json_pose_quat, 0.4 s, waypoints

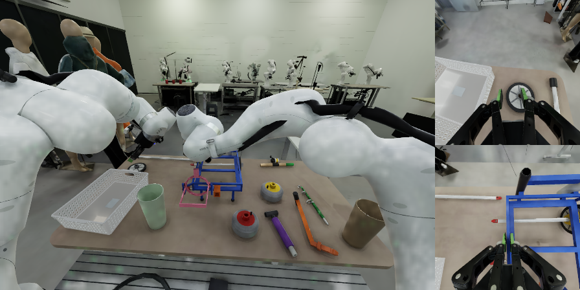R 596 106 101, 42 -2 -91, 2 -100 3, 8. L 601 468 97, -14 68 -72, 98 19 -1, 46. Camera -102 -27 571, 88 4 -47, 6 -100 1
{"right": {"position": [0.596, 0.106, 0.101], "rotation": [0.014, 0.976, 0.012, 0.216], "gripper": 0.008}, "left": {"position": [0.601, 0.468, 0.097], "rotation": [0.292, -0.590, -0.715, -0.236], "gripper": 0.046}}

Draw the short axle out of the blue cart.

{"right": {"position": [0.605, 0.120, 0.077], "rotation": [0.076, 0.983, 0.029, 0.165], "gripper": 0.000}, "left": {"position": [0.598, 0.469, 0.099], "rotation": [0.294, -0.590, -0.714, -0.237]}}
